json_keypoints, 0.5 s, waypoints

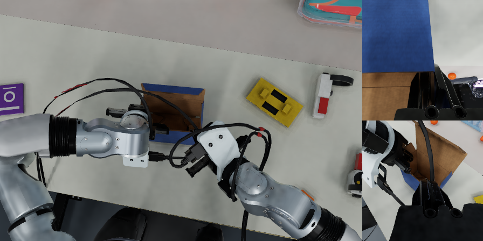R 274 -8 179, 47 68 -56, 82 -57 0, 0. L 307 113 95, 50 12 -86, -20 98 2, 3. Camera 115 -26 899, 24 7 -97, 28 -96 0
{"right": {"points": [216.9, -89.5, 246.2, 265.5, -2.2, 179.0, 281.9, -13.7, 179.0]}, "left": {"points": [246.6, 98.4, 198.1, 304.4, 123.7, 95.4, 309.0, 101.3, 95.0]}}

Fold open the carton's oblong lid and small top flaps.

{"right": {"points": [221.4, -85.8, 246.6, 271.1, -0.4, 177.7, 287.2, -12.3, 177.5]}, "left": {"points": [246.4, 95.5, 195.2, 304.7, 119.3, 92.6, 308.5, 99.1, 92.1]}}
